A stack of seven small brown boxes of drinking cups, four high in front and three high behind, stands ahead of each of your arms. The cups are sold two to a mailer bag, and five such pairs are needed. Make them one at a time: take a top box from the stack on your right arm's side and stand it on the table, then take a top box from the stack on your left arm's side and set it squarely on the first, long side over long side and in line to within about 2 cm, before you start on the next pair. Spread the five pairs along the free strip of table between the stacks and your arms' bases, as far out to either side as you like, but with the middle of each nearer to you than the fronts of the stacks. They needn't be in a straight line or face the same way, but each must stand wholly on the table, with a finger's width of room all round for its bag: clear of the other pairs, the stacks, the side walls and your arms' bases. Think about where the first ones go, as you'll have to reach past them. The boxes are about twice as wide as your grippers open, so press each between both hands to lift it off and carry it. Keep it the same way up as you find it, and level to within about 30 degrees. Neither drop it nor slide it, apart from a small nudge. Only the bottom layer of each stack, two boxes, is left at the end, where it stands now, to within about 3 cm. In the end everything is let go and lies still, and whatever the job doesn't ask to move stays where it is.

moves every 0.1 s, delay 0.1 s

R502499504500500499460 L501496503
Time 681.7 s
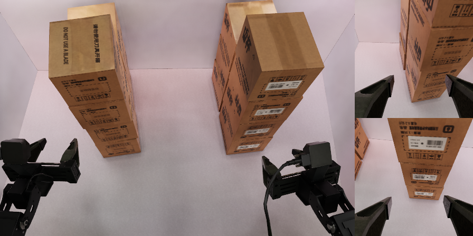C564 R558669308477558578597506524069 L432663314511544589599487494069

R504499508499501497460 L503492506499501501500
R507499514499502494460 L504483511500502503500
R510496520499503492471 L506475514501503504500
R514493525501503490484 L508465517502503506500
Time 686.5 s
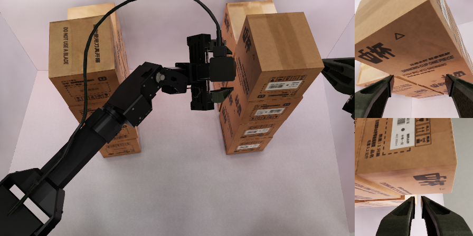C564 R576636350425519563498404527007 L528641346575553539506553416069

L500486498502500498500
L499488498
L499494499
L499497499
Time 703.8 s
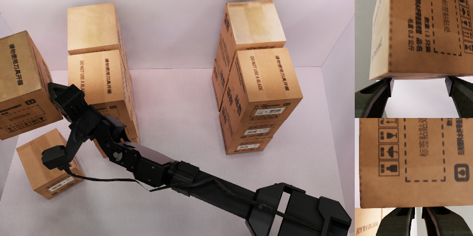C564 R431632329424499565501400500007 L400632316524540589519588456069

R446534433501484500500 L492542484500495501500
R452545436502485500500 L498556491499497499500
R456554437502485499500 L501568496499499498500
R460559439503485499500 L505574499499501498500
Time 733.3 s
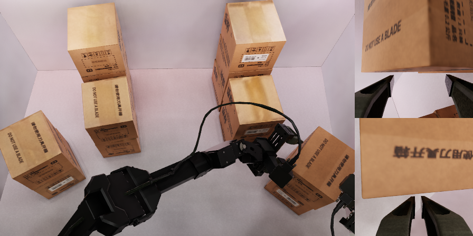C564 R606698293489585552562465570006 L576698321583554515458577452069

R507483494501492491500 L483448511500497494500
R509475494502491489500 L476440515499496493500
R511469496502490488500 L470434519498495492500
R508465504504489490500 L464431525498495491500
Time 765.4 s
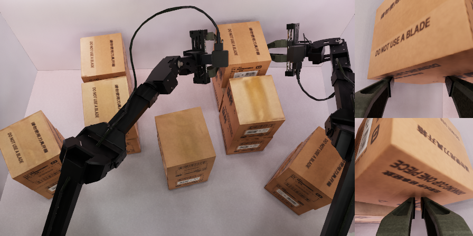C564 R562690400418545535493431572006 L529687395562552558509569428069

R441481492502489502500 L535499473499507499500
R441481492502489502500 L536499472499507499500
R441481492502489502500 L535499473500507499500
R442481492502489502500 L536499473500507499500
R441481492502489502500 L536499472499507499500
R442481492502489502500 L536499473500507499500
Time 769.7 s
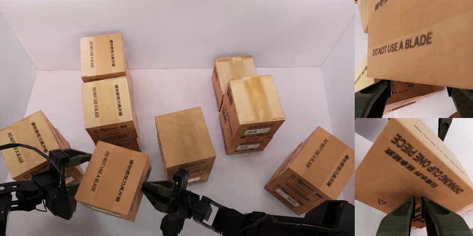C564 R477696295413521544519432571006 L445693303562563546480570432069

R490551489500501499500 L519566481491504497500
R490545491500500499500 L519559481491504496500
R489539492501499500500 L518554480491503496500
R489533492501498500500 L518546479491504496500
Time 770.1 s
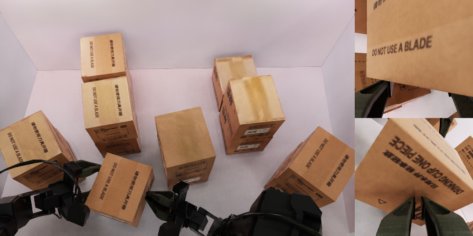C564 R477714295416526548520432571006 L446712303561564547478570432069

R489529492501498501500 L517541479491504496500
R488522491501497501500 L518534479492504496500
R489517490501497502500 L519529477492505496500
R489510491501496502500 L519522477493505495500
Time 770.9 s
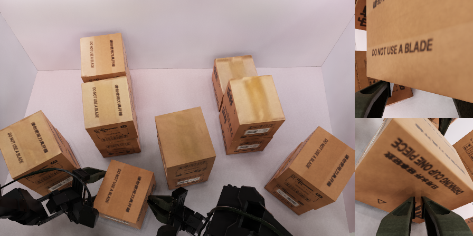C564 R477727295419528551520431570006 L445725303558566548480569430069

R489496489501495503500 L519506477493508495500
R489496489501495503500 L519506477494508495500
R489495489501495503500 L519506476494508495500
R488495489500495503500 L519506477494507495500
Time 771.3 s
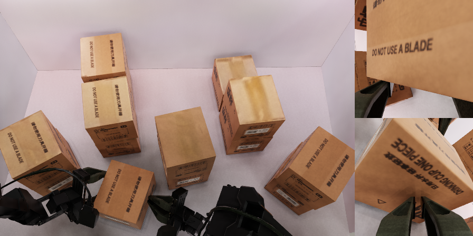C564 R477727295419528551520431570006 L446725303558566548480569430069

R489495489500495503500 L519506477494507495500
R488495489501495503500 L519506477494507495500
R488495489501495503500 L519506477493507495500
R486498489501495503500 L516509479494507495500
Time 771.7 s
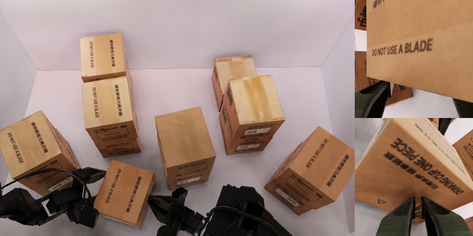C564 R477727295419528551520431570006 L446725304558565548480569431069

R483501490501495503500 L512511481494507495500
R483501490501495503500 L512512481494507494500
R484500490501495503500 L514511482495507494500
R487499489501495502500 L516509481495507495500
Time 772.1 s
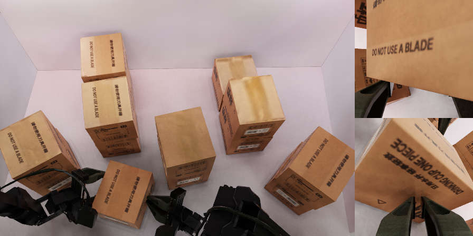C564 R476729296419528551521431570006 L444727304559565548480569430069

R487498489500495502500 L517507481494507495500
R493501489500496501500 L508507485494504496500
R499504489499496499500 L501507490494502496500
R505504487499496499500 L496507491494501496500
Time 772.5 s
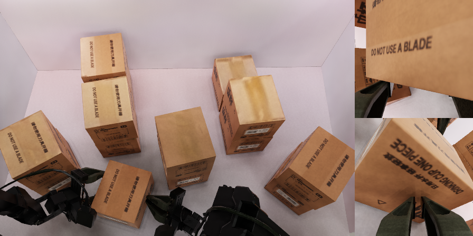C564 R476729296419527551521431570006 L444727304560564547480569431069

R512505486499497499500 L493507494495501496500
R512497487499497499500 L493503494497501498500
R510491488498497499500 L496499493498502500500
R509481489498496499500 L499493490499503503500
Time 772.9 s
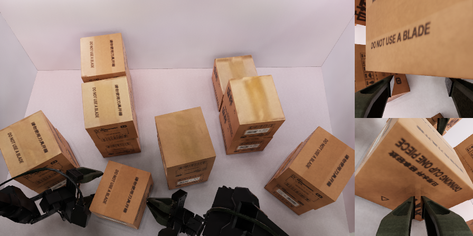C564 R477728294417527550520431570006 L441727304560565547479570431069

R510475489498496499500 L499491487499504505500
R513466490499495499500 L498486486501505506500
R514460490499494499500 L498482485501506507500
R514451494500494500500 L499475488502505506500
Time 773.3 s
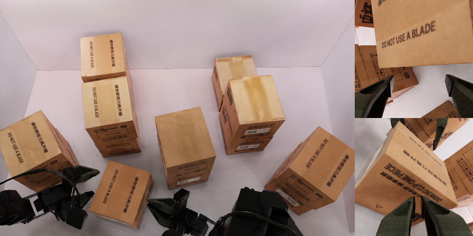C564 R478717291415526545517432571006 L438720304556568548469571437069

R513445496500494501500 L500470492502504505500
R509441504502494503500 L501467496500503502500
R504440510503494504500 L503466500498502500500
R502445519504496503500 L503464507494499496500
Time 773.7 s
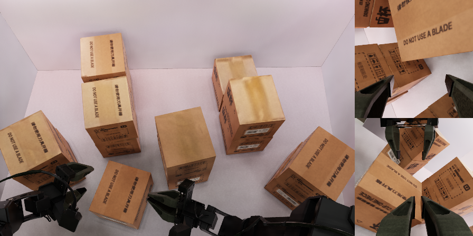C564 R480695291410521539515430570006 L437706303552569551463572441069

R499448524504497502500 L504464510491498494500
R497452534504498500500 L503465516488497491500
R495455541505499500500 L502464521486496490500
R495463552505501498500 L500467528483495489500
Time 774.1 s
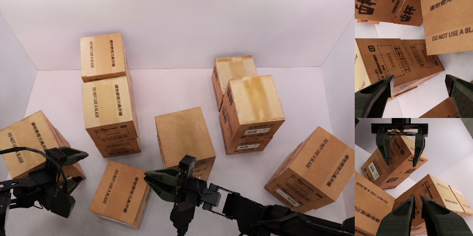C564 R479674300408515537515428567006 L438691308554568550471570435069

R495470559505502496500 L499471532481494489500
R495475566506503495500 L495478539480494490500
R495480571506503494500 L491483544481493492500
R494489573506501494500 L487492549482493494500
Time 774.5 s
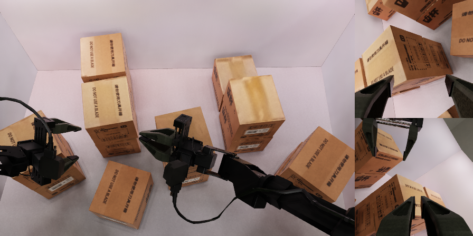C564 R477660324410515541515422561006 L436676321558570542488559420069

R495496575506501493500 L484498553482494495500
R496506575505500493500 L481508557483494495500
R494513573504498493500 L479515559484494495500
R495522570504497493500 L479523559485494496500
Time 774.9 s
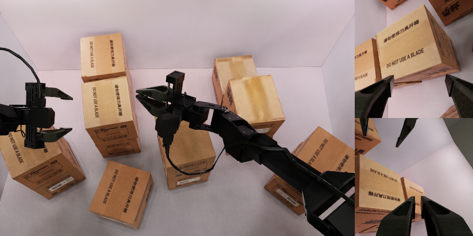C564 R474658347411517543511417555006 L430673338558572537497547412069

R496528567503497494500 L479526559486494496500
R497535563502496494500 L481532558486494495500
R497538561502496494500 L482534558487495494500
R497542556502496494500 L486536555488495494500
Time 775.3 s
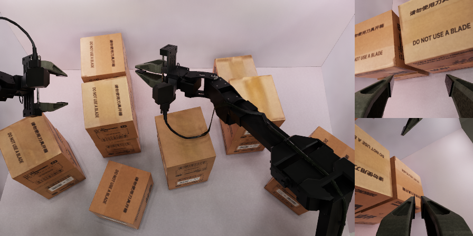C564 R471669373411523539501415552006 L422679360559574531508533406069

R497546552502496495500 L488536552489495493500
R496543543502497496500 L492534545491496493500
R496538536502498496500 L497533540492497492500
R496531527501499497500 L499528532494498493500
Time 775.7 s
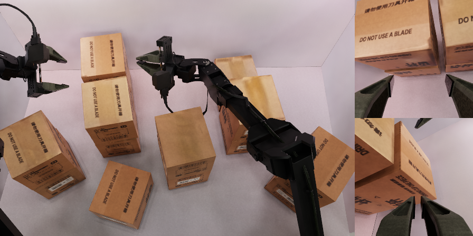C564 R469683387411526537495413550006 L418687375562573529516524404069

R496526521501499498500 L502526526495499494500
R498518515 L503520518496500495500
R500513511 L503517513497500496500
R502505507 L503514507498500497500
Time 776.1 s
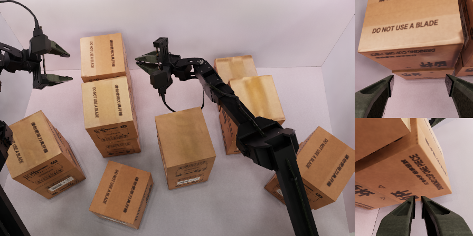C564 R467692393411528536492413548006 L418691383566570528519520404069

R502501504 L501513503498500498500
R503498503 L501512501
R503498503 L501511501
R503497503 L502512501497501499500
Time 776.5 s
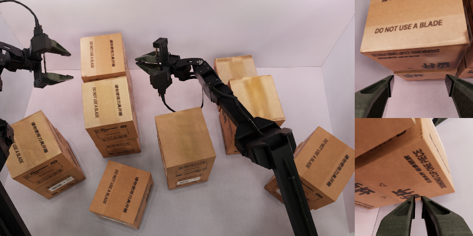C564 R466694394411528536492413548006 L418692384567569528519520404069

R502498502 L502512501
R502498502 L501509500
R502499502 L500505500
L500503500
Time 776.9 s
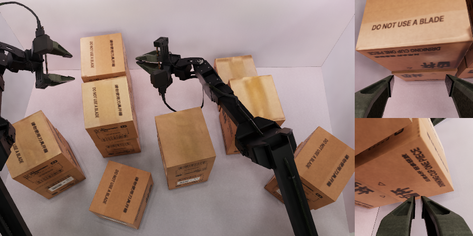C564 R467693395411528536492413548006 L418694385567569526519518403069

hold
hold
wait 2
R489500499 L508499504
R479502498 L515499507
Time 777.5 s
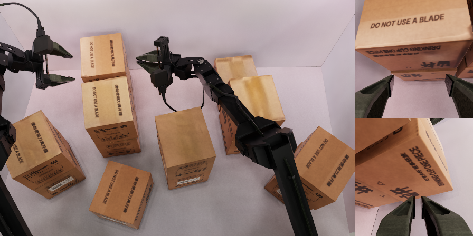C564 R467693395411528536493413548006 L418695385567569526519518403069

R473500498 L522498509
R468500494 L524497509502501500500
R454498478501494499500 L535497505502504499500
R443497463501491499500 L545496502501506498500
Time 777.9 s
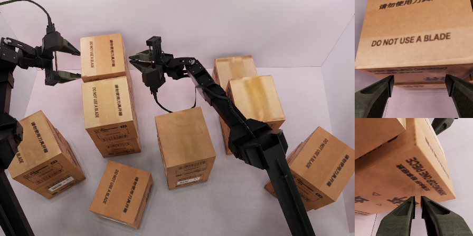C564 R459693395411528536493413549006 L426694388568569525517518403069

R446497459501490500500 L546496499501506498500
R438497449501488501500 L553495497501508497500
R438496449500488501500 L552494497501508497500
R440496450500488501500 L550494496500509497500
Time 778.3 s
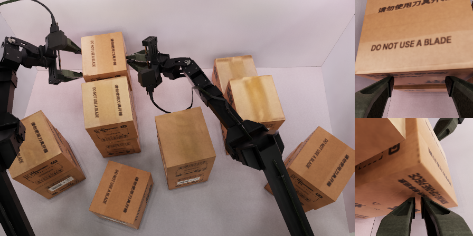C564 R459693396412528537493413548006 L427694388567569526518519403069

R442496452500488501500 L547494496500508497500
R445495454500489501500 L545494496500508497500
R444488453501488501500 L546488497501508498500
R444480453501489501500 L545481498502508498500
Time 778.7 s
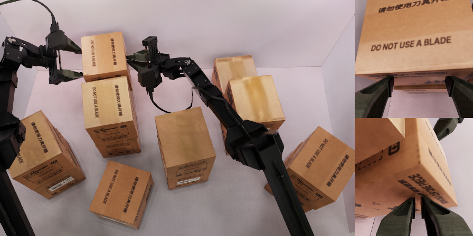C564 R459693396412528538493413549006 L427694388567569526519518403069

R444470454502489501500 L546472498502509497500
R443459454503490501500 L545463499503509497500
R443448454503491501500 L544454499504508497500
R441437454504492500500 L543448498504508497500
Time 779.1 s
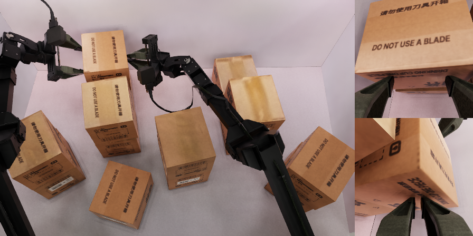C564 R459691396413531539492414550006 L427690389568569525518517403069

R441437453505493500500 L543447498504508497500
R441439452505492500500 L542448497504509497500
R440453450505490501500 L542462495504509497500
R441464450504489502500 L542474495503508497500
